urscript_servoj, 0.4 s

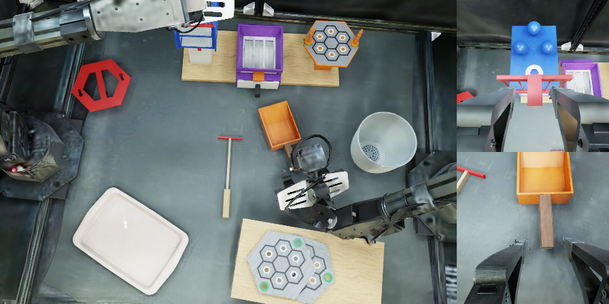R joints 21 15 38 -61 54 134, 24 -115 22, 65 29 -70, 40 -92 0, 38. L joints 13 1 -11 39 91 -77, 217 128 318, 63 4 -77, 6 -100 -1, 34. Camera -225 24 916, 29 2 -96, 10 -99 1
servoj([0.3701, 0.2617, 0.6555, -1.0688, 0.9476, 2.3326]) # right
rq_move(106) # right
servoj([0.2343, 0.0251, -0.1851, 0.6737, 1.5816, -1.3436]) # left
rq_move(120) # left

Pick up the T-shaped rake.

servoj([0.3422, 0.2783, 0.6587, -1.0923, 0.9243, 2.3486]) # right
rq_move(105) # right
rq_move(118) # left
